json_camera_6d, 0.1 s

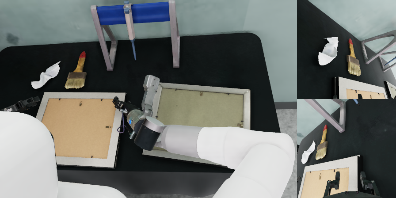R -93 12 964, -37 -35 86, 82 32 48, 45. L -444 12 1021, 67 -36 65, 55 -34 -76, 46. Camera 875, -14 -51 -85
{"right": {"position": [-0.093, 0.012, 0.964], "rotation": [0.440, -0.882, -0.166, 0.817, 0.317, 0.481], "gripper": 0.045}, "left": {"position": [-0.444, 0.012, 1.021], "rotation": [-0.493, -0.869, 0.028, 0.552, -0.338, -0.763], "gripper": 0.046}}

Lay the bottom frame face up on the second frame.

{"right": {"position": [-0.093, 0.011, 0.964], "rotation": [0.442, -0.882, -0.166, 0.816, 0.318, 0.482], "gripper": 0.048}, "left": {"position": [-0.445, 0.011, 1.021], "rotation": [-0.490, -0.871, 0.023, 0.553, -0.332, -0.765], "gripper": 0.049}}
